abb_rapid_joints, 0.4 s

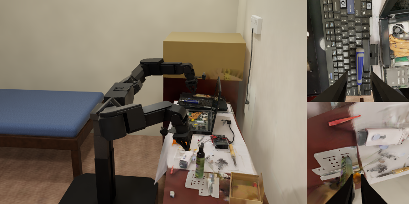R joints -134 70 123 -116 61 56 -67, 494 -366 126, 25 9 -96, 25 96 15, 12. L joints 123 -77 -114 101 95 14 -82, 523 441 130, 28 -1 -96, -15 -99 -4, 37. Torso joints 200. Base. Camera 500 -1645 807, -12 93 -34, 99 12 0
T_ROB_R: MoveAbsJ [-133.7,70.1,123.4,-115.6,60.8,55.5,-67.2], vmax, fine, tool0;
T_ROB_R: g_MoveTo 12.1;
T_ROB_L: MoveAbsJ [123.4,-76.7,-113.8,100.7,94.9,13.7,-81.7], vmax, fine, tool0;
T_ROB_L: g_MoveTo 37.2;
Set_torso [199.9];
Set_base [0.0,0.0,0.0];

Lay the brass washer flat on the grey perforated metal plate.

T_ROB_R: MoveAbsJ [-131.3,73.1,123.3,-106.1,70.5,40.1,-76.6], vmax, fine, tool0;
T_ROB_R: g_MoveTo 0.0;
T_ROB_L: g_MoveTo 37.6;
